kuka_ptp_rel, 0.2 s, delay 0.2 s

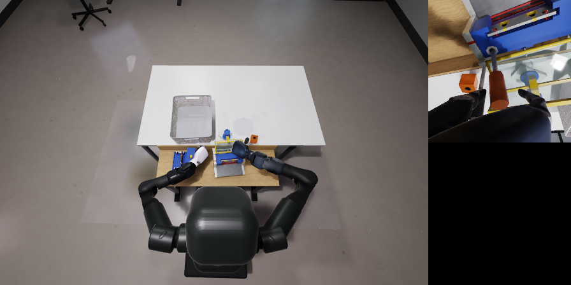R joints -61 -51 62 -23 -53 -5 34, 453 -137 153, 45 -13 -89, 25 97 -1, 45, tips -18 90 168, -19 152 180, -22 93 113, -40 97 114, -58 100 109. L joints -42 36 -64 -9 93 5 -27, 483 103 34, 68 33 -66, 46 -89 3, 22, tips -11 112 155, -12 159 164, 3 107 105, 22 112 108, 41 115 108. Camera 80 18 1116, 40 -1 -92, 0 -100 1

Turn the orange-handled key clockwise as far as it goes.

R: PTP_REL {A1 -0.93, A2 -1.28, A3 1.64, A4 0.51, A5 0.51, A6 0.50, A7 -2.19}
R: GRIP(0.0)
L: PTP_REL {A1 0.97, A2 -0.56, A3 1.84, A4 0.20, A5 0.86, A6 -1.58, A7 0.23}
L: GRIP(0.0)
